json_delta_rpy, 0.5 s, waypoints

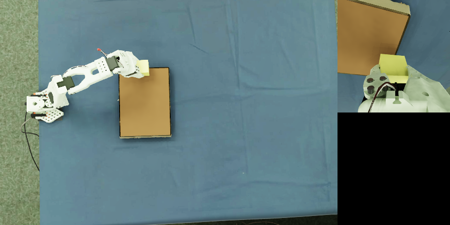R 281 101 84, 39 15 -91, -26 97 5, 35. Camera 334 -131 1209, 3 8 -100, 100 -3 3

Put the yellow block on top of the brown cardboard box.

{"arm": {"position": {"x": 4.2, "y": -57.2, "z": -3.1}, "rotation": {"roll": -2.5, "pitch": 1.3, "yaw": -6.4}, "grip": 0.19}}
